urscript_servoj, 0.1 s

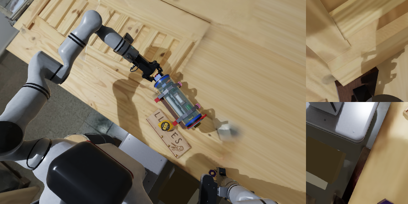R joints 8 55 -107 -122 -104 -87 104, 187 -350 48, -1 -1 -100, 91 42 -1, 38. L joints -50 -92 89 46 87 87 114, 411 73 114, 2 -77 -64, 85 -33 42, 32. Camera 228 -95 763, 11 19 -97, 54 -84 -10
servoj([0.1472, 0.9540, -1.8613, -2.1207, -1.8089, -1.5105, 1.8108]) # right
rq_move(104) # right
servoj([-0.8788, -1.6026, 1.5586, 0.8108, 1.5135, 1.5209, 1.9946]) # left
rq_move(128) # left

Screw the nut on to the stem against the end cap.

servoj([0.1451, 0.9980, -1.9010, -2.1206, -1.8650, -1.4942, 1.8224]) # right
rq_move(100) # right
rq_move(255) # left
